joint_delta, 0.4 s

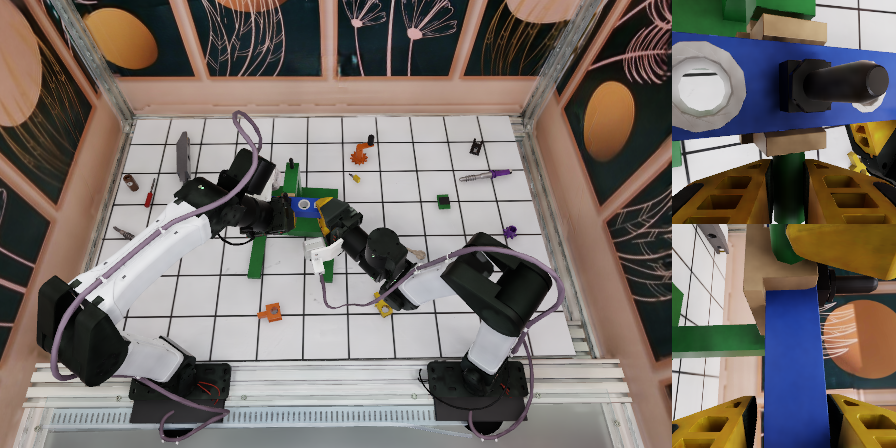R joints 49 100 31 70 7 -89, 314 15 185, 75 66 1, 0 -2 100, 36. L joints -34 81 70 -49 8 -37, 274 92 193, 32 -39 -86, -6 -92 40, 14. Camera -167 -5 967, 49 -1 -87, -1 -100 1

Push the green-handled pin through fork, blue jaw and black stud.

R500500500500500500501 L494495497497490494511
